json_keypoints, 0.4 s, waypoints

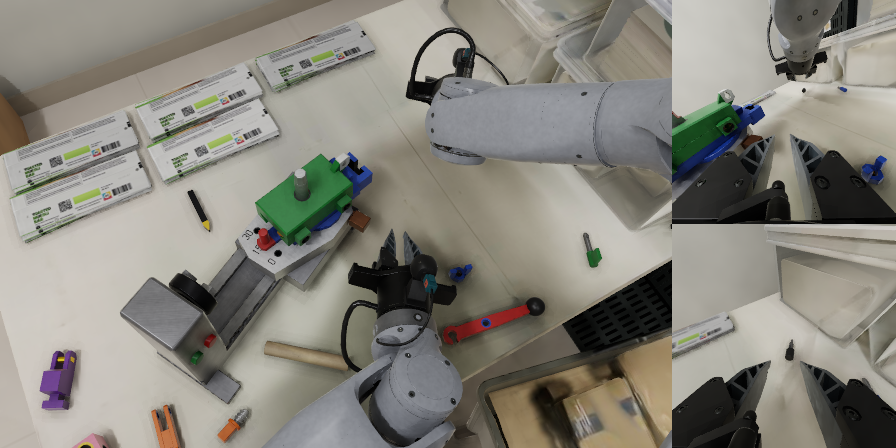R 586 -433 79, 62 -45 -64, -61 -79 -3, 36. L 385 -215 85, 83 -44 -33, -53 -80 -28, 18. Camera 117 23 809, 41 -21 -89, -47 -89 0
{"right": {"points": [511.6, -379.0, 155.9, 603.0, -411.5, 80.0, 568.9, -455.5, 78.2]}, "left": {"points": [284.7, -161.9, 124.6, 374.5, -230.1, 79.4, 394.9, -199.8, 90.1]}}

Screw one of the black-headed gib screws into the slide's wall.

{"right": {"points": [544.9, -392.4, 114.0, 630.6, -438.5, 38.3, 590.5, -478.6, 38.5]}, "left": {"points": [284.8, -161.9, 124.6, 374.5, -230.2, 79.2, 395.1, -199.4, 90.1]}}
